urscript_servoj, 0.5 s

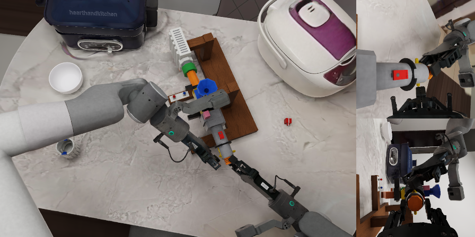R joints 43 84 -94 -122 -40 -5 -40, 324 -97 183, 53 85 2, -2 -2 100, 34. L joints -102 34 115 -99 -123 45 -21, 323 -48 182, -27 -73 -63, -65 -35 68, 0. Camera 178 29 949, 30 5 -95, 16 -99 0
servoj([0.7423, 1.4653, -1.6363, -2.1314, -0.7017, -0.0846, -0.6976]) # right
rq_move(132) # right
servoj([-1.7881, 0.5961, 2.0070, -1.7268, -2.1458, 0.7833, -0.3718]) # left
rq_move(255) # left

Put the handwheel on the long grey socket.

servoj([0.7226, 1.5439, -1.6547, -2.1286, -0.7371, -0.1300, -0.7734]) # right
rq_move(127) # right
servoj([-1.8103, 1.0713, 2.0365, -2.0127, -1.7693, 0.7491, -0.4320]) # left
rq_move(107) # left
